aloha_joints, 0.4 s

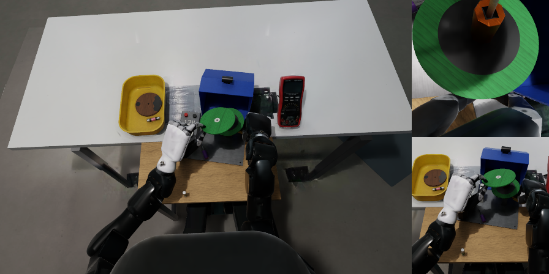R joints -42 11 -15 2 -102 11 55, 531 -115 56, 25 29 -92, 95 -24 18, 0, tips -6 97 165, -6 127 173, -16 96 119, -34 97 119, -51 98 109. L joints -34 21 -37 -2 44 3 33, 472 11 205, 58 -80 -14, 36 10 93, 2, tips -13 103 167, -14 135 174, 1 103 122, 22 107 121, 38 109 117. Camera 154 -11 853, 40 3 -91, -2 -100 -5
[-0.585, 0.370, -0.638, -0.027, 0.763, 0.055, 0.568, 0.02, -0.013, 0.103, 0.167, -0.014, 0.135, 0.174, 0.001, 0.103, 0.122, 0.022, 0.107, 0.121, 0.038, 0.109, 0.117, -0.725, 0.197, -0.259, 0.027, -1.772, 0.188, 0.961, 0.00, -0.006, 0.097, 0.165, -0.006, 0.127, 0.173, -0.016, 0.096, 0.119, -0.034, 0.097, 0.119, -0.051, 0.098, 0.109]

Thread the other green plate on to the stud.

[-0.681, 0.355, -0.668, 0.131, 0.875, 0.002, 0.628, 0.00, -0.013, 0.102, 0.167, -0.014, 0.135, 0.174, 0.001, 0.103, 0.121, 0.022, 0.107, 0.121, 0.038, 0.109, 0.117, -0.726, 0.196, -0.262, 0.036, -1.770, 0.188, 0.967, 0.00, -0.006, 0.097, 0.165, -0.005, 0.126, 0.173, -0.016, 0.096, 0.119, -0.034, 0.097, 0.119, -0.051, 0.098, 0.109]
